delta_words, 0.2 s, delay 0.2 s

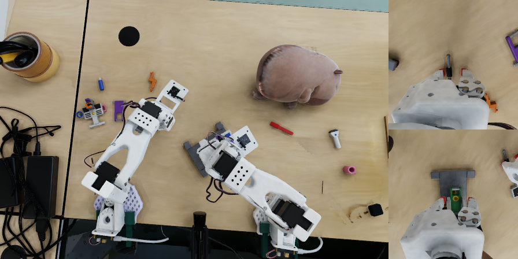R 33 588 15, -7 99 8, -50 -10 86, 38. L -85 656 103, 0 100 3, -84 -2 54, 25. Camera 669, 0 99 12, 100 0 0

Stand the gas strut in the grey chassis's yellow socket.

R left 5 down 4 cw 1 open 1 L left 2 down 1 away 1 ccw 1 close 24
